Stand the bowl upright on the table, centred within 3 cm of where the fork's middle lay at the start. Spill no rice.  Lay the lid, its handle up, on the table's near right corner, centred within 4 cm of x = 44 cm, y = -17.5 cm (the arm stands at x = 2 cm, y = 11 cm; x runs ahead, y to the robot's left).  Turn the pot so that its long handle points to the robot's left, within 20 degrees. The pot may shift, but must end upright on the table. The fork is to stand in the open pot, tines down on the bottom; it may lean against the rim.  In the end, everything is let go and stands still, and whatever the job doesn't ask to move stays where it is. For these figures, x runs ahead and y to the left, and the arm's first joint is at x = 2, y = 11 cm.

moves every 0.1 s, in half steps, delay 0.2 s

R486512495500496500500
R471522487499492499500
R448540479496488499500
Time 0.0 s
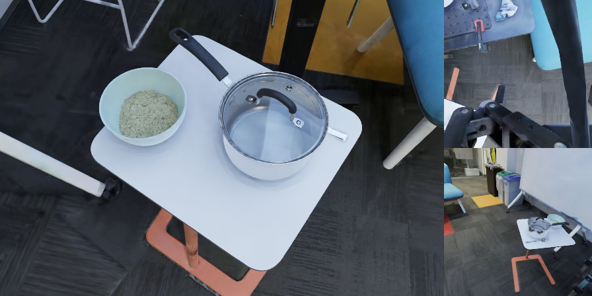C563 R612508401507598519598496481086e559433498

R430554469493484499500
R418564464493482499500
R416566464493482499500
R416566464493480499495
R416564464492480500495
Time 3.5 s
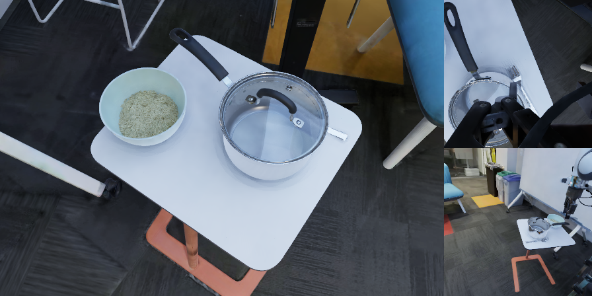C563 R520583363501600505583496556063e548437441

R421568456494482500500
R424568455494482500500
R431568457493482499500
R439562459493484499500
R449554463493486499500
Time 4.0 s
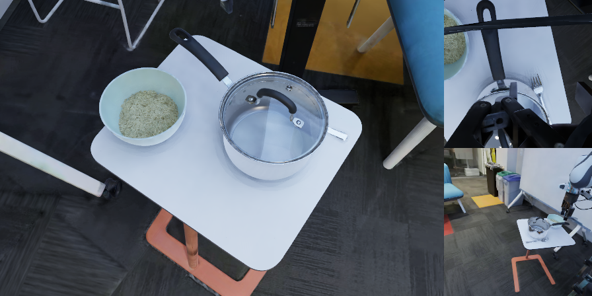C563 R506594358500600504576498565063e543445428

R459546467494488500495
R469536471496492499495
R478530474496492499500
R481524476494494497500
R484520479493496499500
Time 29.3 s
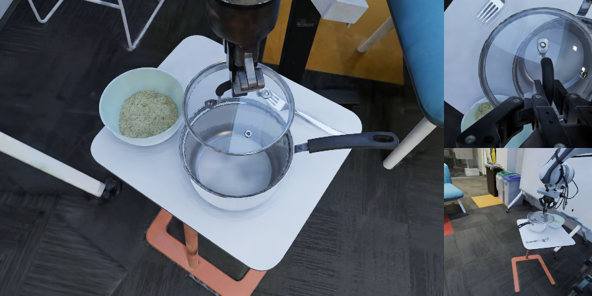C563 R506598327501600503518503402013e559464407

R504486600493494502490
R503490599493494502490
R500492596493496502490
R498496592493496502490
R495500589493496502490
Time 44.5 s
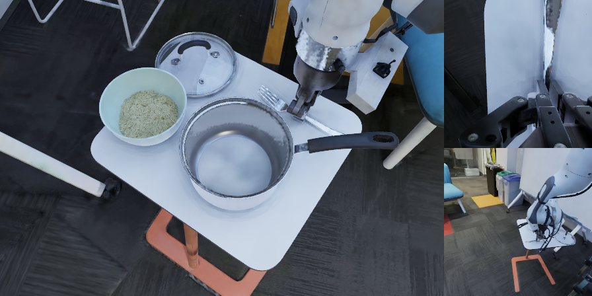C563 R538641340500600500447500415006e574485398

hold
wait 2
R501492501
R500482500
R500462500
R499444499
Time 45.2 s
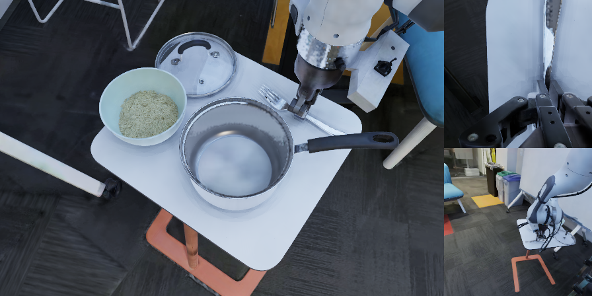C563 R538641340500600500447500415006e574484398

R499452501
R499466504
R497484506
R493496507
R490500505
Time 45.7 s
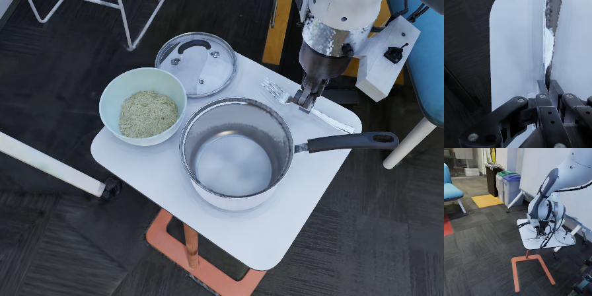C563 R539634339501600499447500415006e575479400

R493500502
R496500499
hold
hold
hold
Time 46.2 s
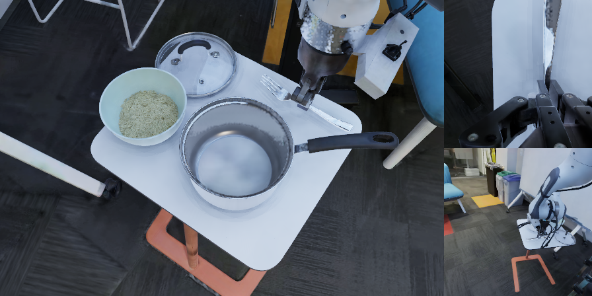C563 R538633340500600500447500415006e575478401

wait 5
R497484494498500496494
R496466493497500494494
R491440486493500487494
R490416482488500481494
R488402481487498473494
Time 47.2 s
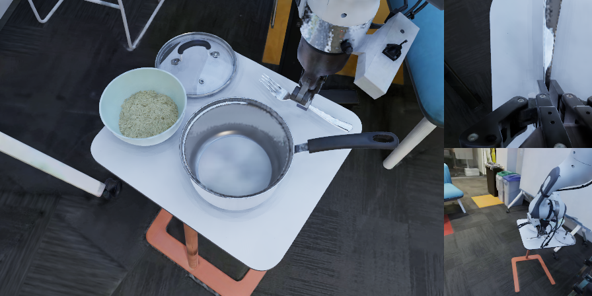C563 R537631339500600499447500416006e573476402

R485396478484498471494
R485396472481498468494
R491402466479498467494
R490412455479498467494
R489422445479498469494
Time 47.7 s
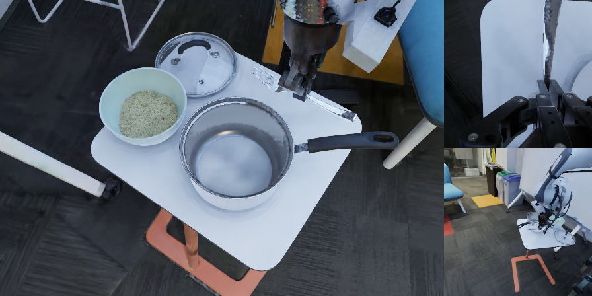C563 R533615334514599492446501416006e564467406

R482440428478498471494
R479456414478500471494
R472482407478500471494
R463506405477500470494
R454536409477500470494
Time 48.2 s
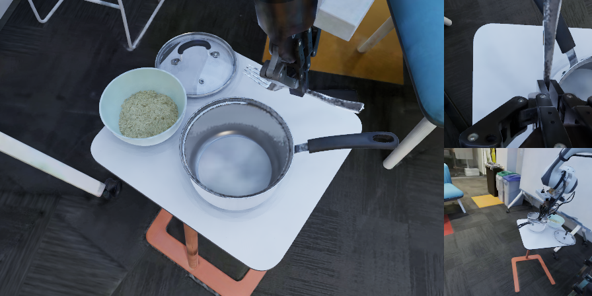C563 R528603325530594484447503415006e553463408

R448562415475500468494
R444580425474500470494
R446590432474500470494
R452592441475500474494
R459584447478502477494
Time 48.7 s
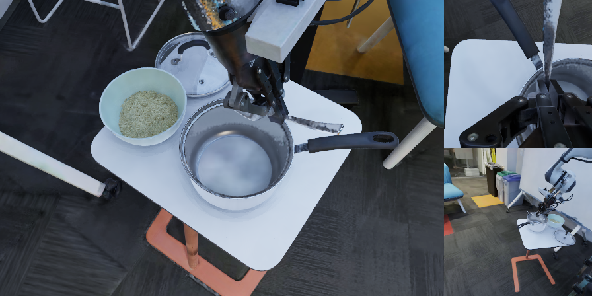C563 R519609315546585475447503415006e540473404

R469570451480502481494
R478558457483502486494
R482550461484502491494
R486542465486502492494
R492532468487504493494
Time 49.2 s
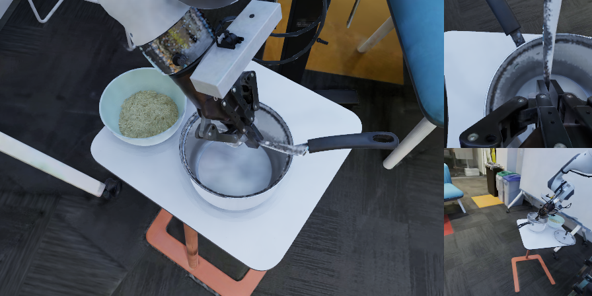C563 R513621313554579470448504415006e530486400

R492528473487504493494
R492526476489504495494
R492526479489504495494
R491526480489504495494
R492526482489504495494
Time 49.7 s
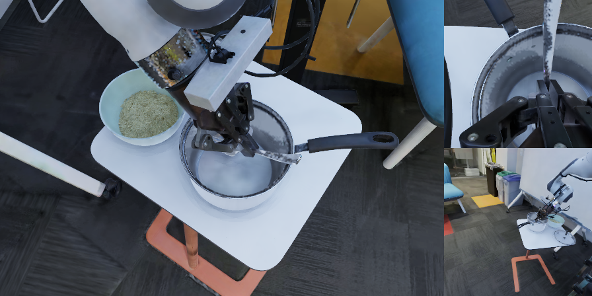C563 R512625312555578470448503414006e528491399

R494526480490504496494
R494522480490504496494
R495518479490504496494
R495514479490504496494
R497512480490504496494
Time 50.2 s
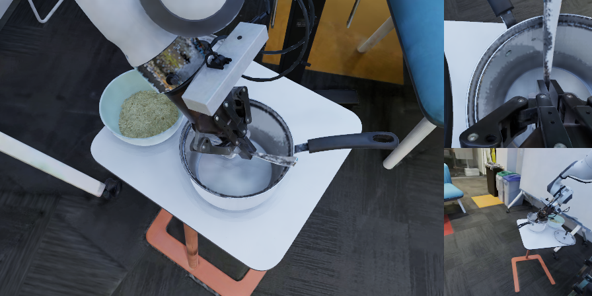C563 R512627312555578470448503414006e528493399

R497512480490504496494
R495512482490504496494
R495512485490504496494
R495510490494502497494
R497506494
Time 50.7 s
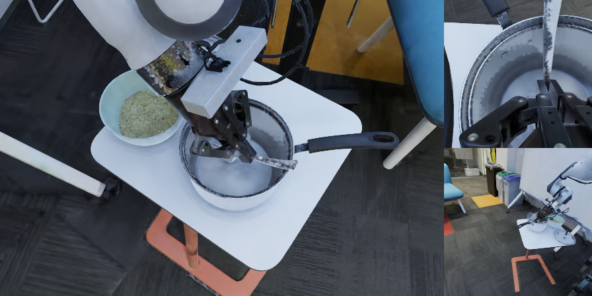C563 R512628310556576467448502415006e527494399

R498500496
hold
hold
hold
hold
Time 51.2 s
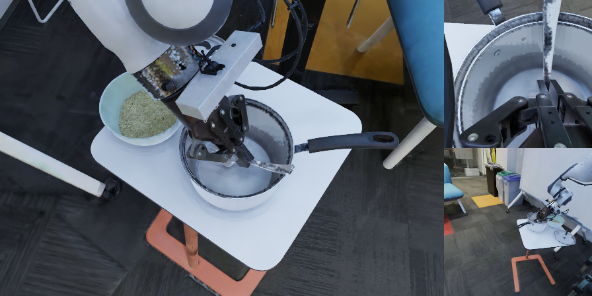C563 R511629309557575465447500415006e526496399

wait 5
R503500503501500501526
R503500503501500501526
R500500503501500501524
R499500504501500501516
R497500503501502501507
R496500504
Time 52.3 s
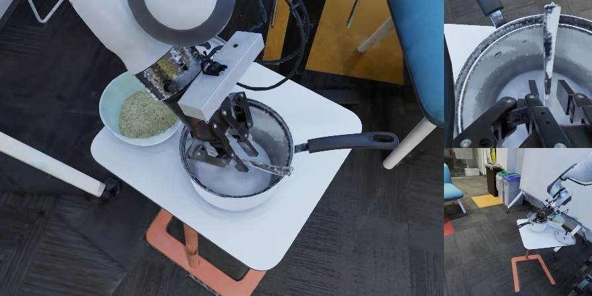C563 R512629309557575465447500415032e526496399

R496500504
R497500503
hold
hold
hold
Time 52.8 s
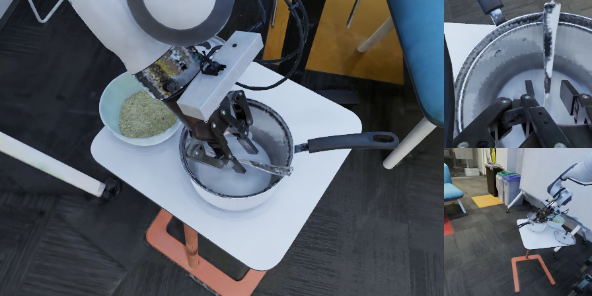C563 R511629309557575466447501415032e526496399

hold
R494480503
R490462507
R479440519503502506500
R471424531507504513500
R466420545512508522500
R465420558516508529500
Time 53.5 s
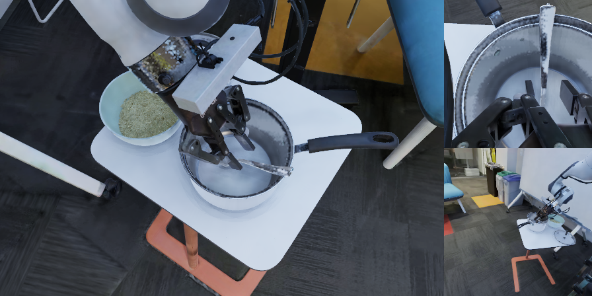C563 R508624310554577465446500416032e528490400

R467430573521510533500
R467438582522510535500
R463450589522510538500
R460462592522510538500
R459476593519512538505
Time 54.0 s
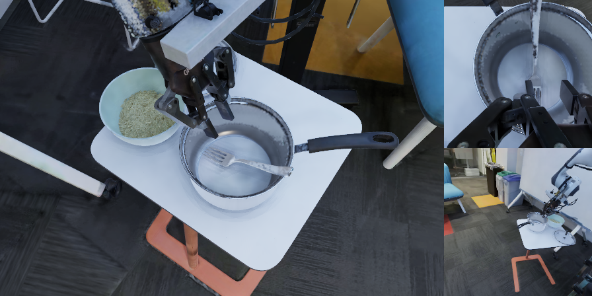C563 R498612319533589469438496421032e536475403

R459488593518512536505
R457500592518510536505
R457508589517510535500
R460514578515508534500
R465516566514506529500
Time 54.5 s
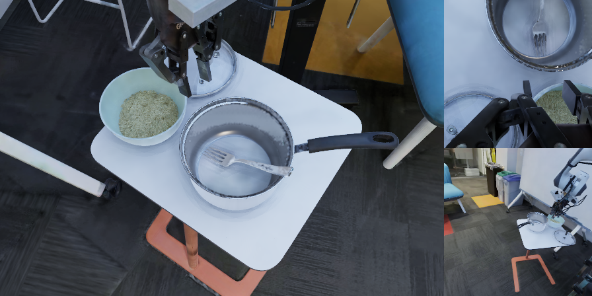C563 R488611336507597477432488428037e544467406

R472516550511504524500
R476518535509502520500
R479520522508500515500
R481522512505500513500
R483524506505498510500
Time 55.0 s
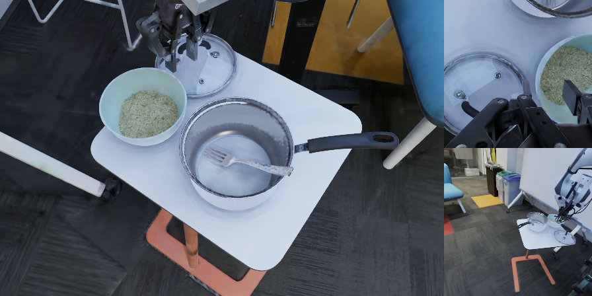C563 R483613348491598483430481431037e549467405

R486522500503498508500
R490524493503498506500
R494526489502498504500
R494530486
R495530485502496504500
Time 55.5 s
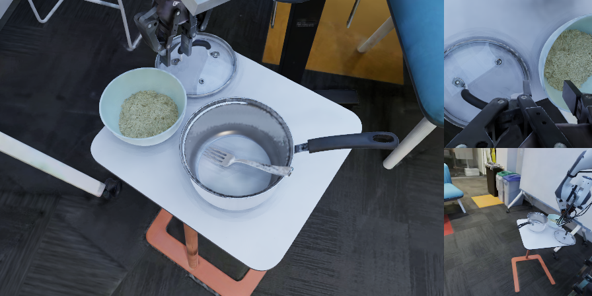C563 R480615351486598485429480432037e549468405

R497526480
R499522477
R501518473
R502516472
R502516472
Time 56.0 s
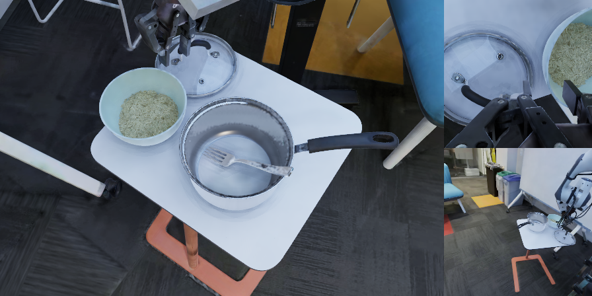C563 R480617353484598486430479432037e549470404

R499514475
R497512483
R494508492
R494504497
R494500500
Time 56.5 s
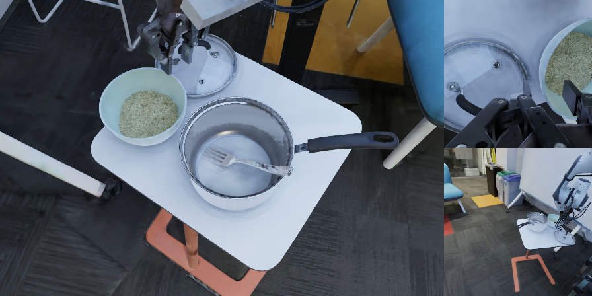C563 R480619349484598486431479431037e550471403

hold
hold
R504496501
R507496501
R506496503
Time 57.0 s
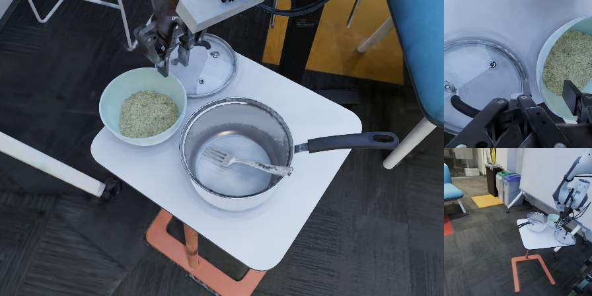C563 R479619349484598485430478432037e549472402

R504496501
R503496503
R503496503
R503496503
R500510500
R497522497
R496534496
R490542496
R484544493
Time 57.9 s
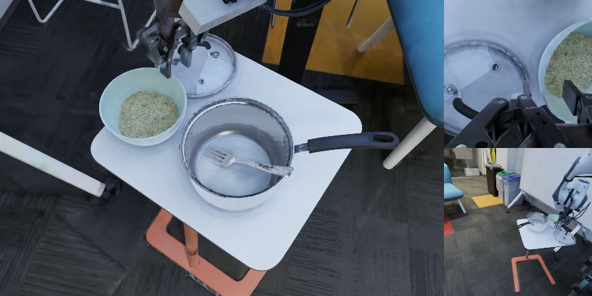C563 R480620349485598485430479431037e548473402

R484540493
R484538491
R487536490
R487536490
R487532493
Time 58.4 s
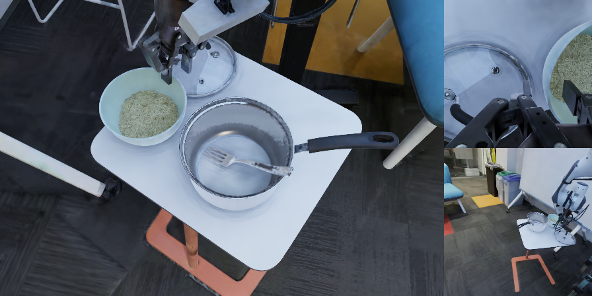C563 R480624349486598486431480431037e546475401

R487532493
R487532493
R489528495
R489524495
R490520496
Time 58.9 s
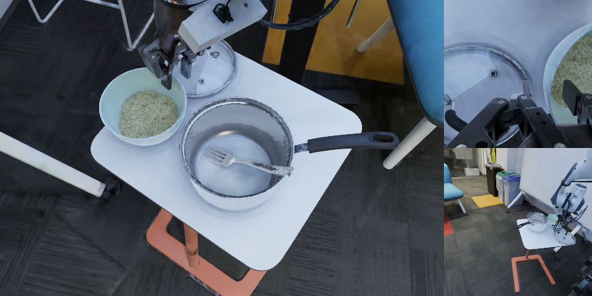C563 R479627348486598486431480431037e545478400

R490518496
R491518497
R491518497
R493516499
R494512497
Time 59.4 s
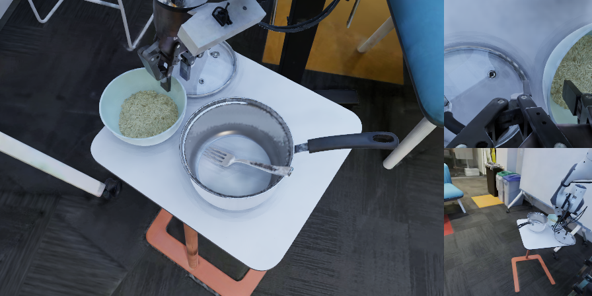C563 R479628348485598486431479431037e545479399

R497506497
hold
hold
R501496499
R503496500
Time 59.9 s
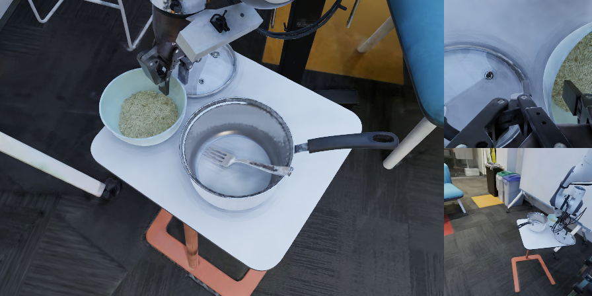C563 R478630347485598485431479431037e544481398

R503496503
R503496503
R503498503
R503498503
R503498503
R503498503
R503498503499500499462
R503498503499500499462
R501496501500500500465
R500496503500500500475
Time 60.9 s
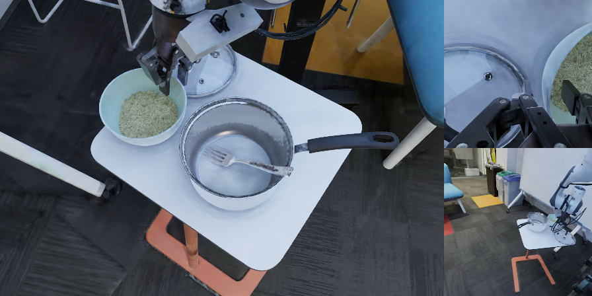C563 R478630347485598485431478431025e544481398

R500496503500500500483
R500496503500500500492
R503500506501500499495
R503500506501500499495
R503500506501500499495
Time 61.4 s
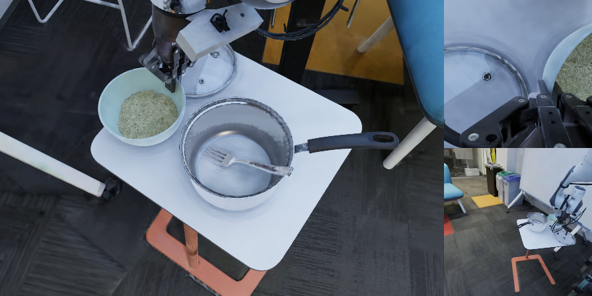C563 R478630347484598485431478431005e544481399

R503500506
R503500503
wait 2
R503494500
R501488499
R501474499
R501462499
R500462494
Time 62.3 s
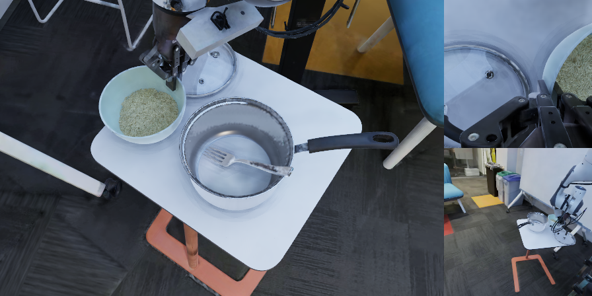C563 R478629348484598485431478431005e544480399

R500468494
R500476494
R500484494
R500488494
R498488493
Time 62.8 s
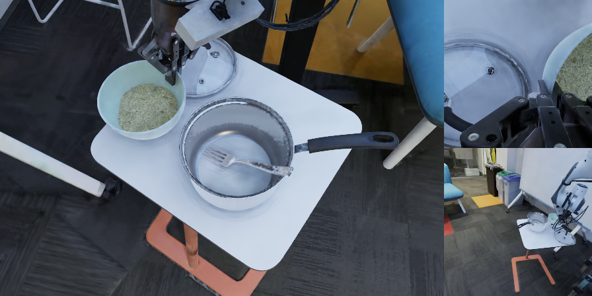C563 R478626348485598485431479431005e545477400

R498490493
R500492494
R500496497
hold
hold
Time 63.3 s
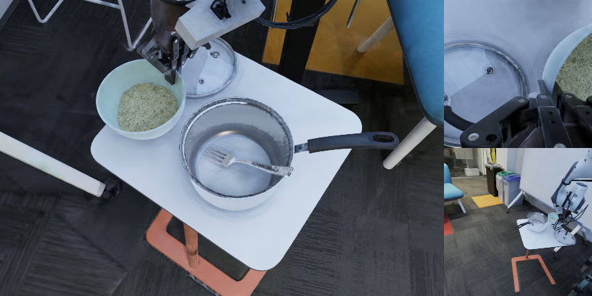C563 R478624347485598485431479431005e546477400

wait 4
R509496505
R517492514
R538482530
R556474542
R571466550
R576462553
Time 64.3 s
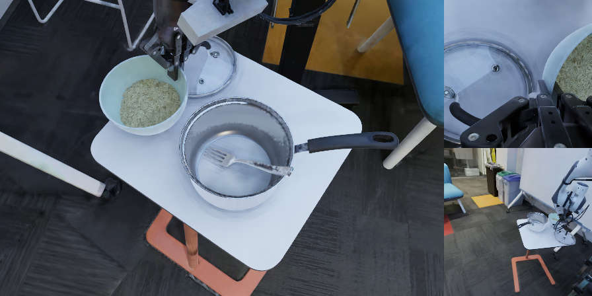C563 R481624351486598487430481431005e547474402

R578460554
R579462556496498504495
R579466553496498504495
R578468552
R578474546
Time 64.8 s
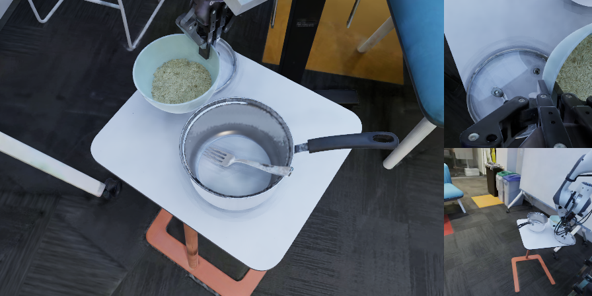C563 R497619360487598486430481431005e549465407

R575478543
R575484538
R574490532
R577496523
R580502518500500506495
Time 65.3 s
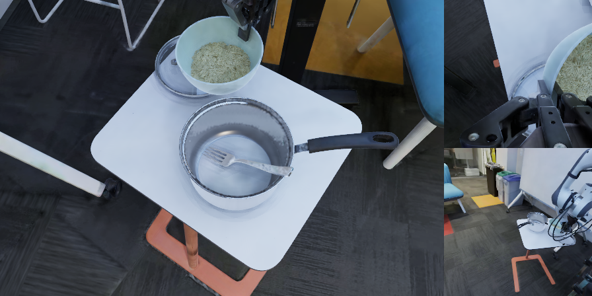C563 R514617367487598485430481431005e552460410

R585508503499500507495e626516489
R592514485497498506495e614522490
R587522475500498506495
R578532472
R563536460500504506495e515546467
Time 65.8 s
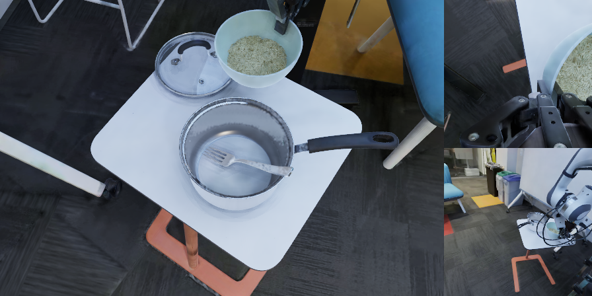C563 R532617369488598484432480430005e564460411

R554538449500506508495e486556457
R546540442500508508495
R539542444503508508495e445570445
R526542453504508507495e442568448
R514542459504506504495
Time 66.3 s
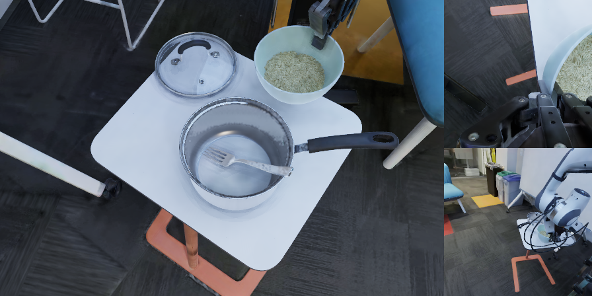C563 R546619361487598483432479429005e567464408

R506542464504506504495
R505540472504504504495
R504534484506504505495
R507534490506504505495
R505532494506504505495
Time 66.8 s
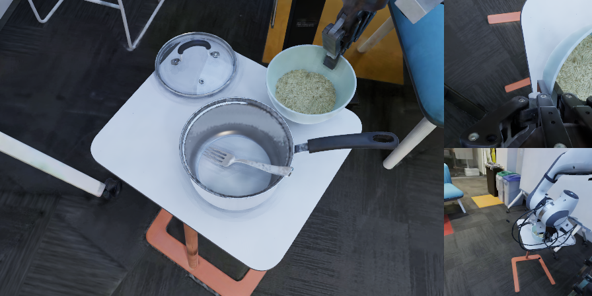C563 R549623353488598482431479431005e561470403

R505534494506504505495
R501534499506504505495
R500536503506504505495
R497534506506504505495e512538481
R496534507506502505495
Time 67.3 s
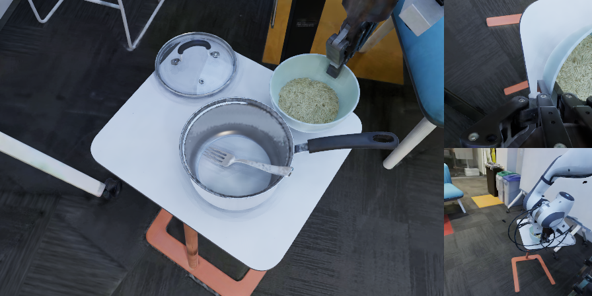C563 R551625351487598482431479431005e561473401

R496528507506502505495
R499526507506502505495
R500524506504504504495
R499522507504504504495
R499520507504504504495
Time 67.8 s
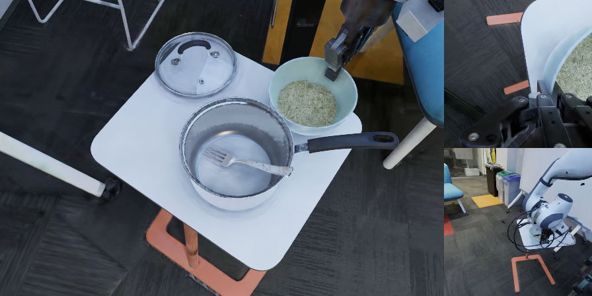C563 R550627351487598483432479430005e561475401

R500520508504504504495
R499520507504504504495
R497514506504504504495
R496508504
R496502502e504504498
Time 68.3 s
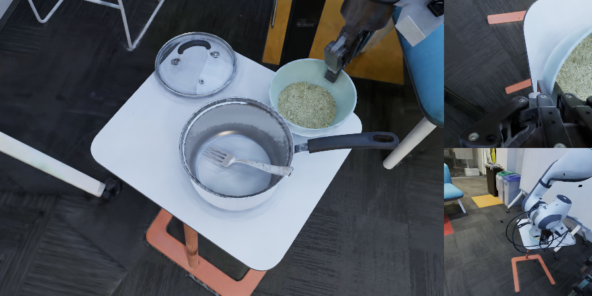C563 R551629352486598484431479431005e562476400

Re504500501
hold
hold
hold
hold
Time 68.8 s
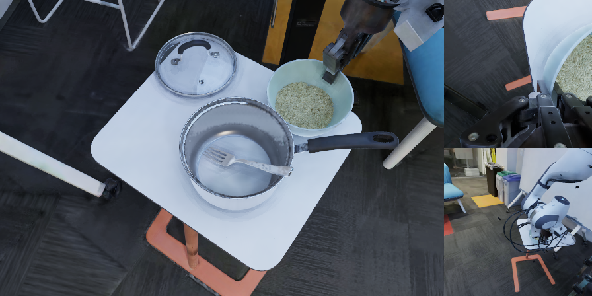C563 R550629352484598486430479431005e563478399

R501500501499498499533
R501500501499498499533
R504500501499498499532
R507500501500500497523
R506500503500500497514
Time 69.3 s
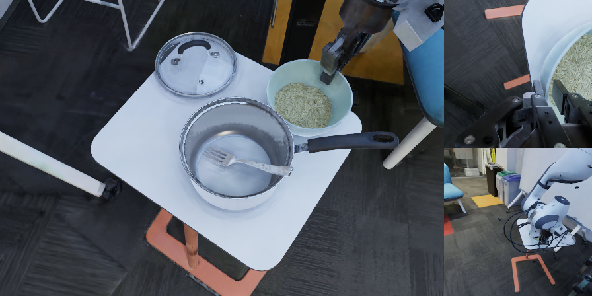C563 R549629352483598485431478431023e563478399

R503500503500500497506
R503500503
R503498503
R500498503
hold
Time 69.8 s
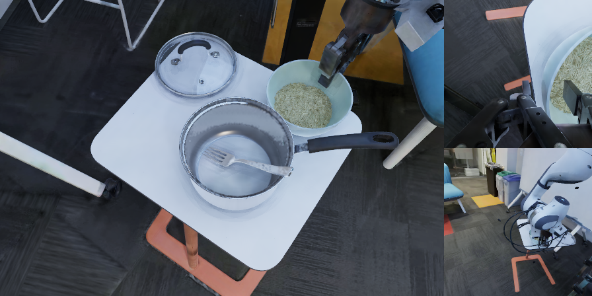C563 R550630352484598485431478431038e564478399

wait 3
R504480501
R509462505
R510436510
R510414512
R509400517
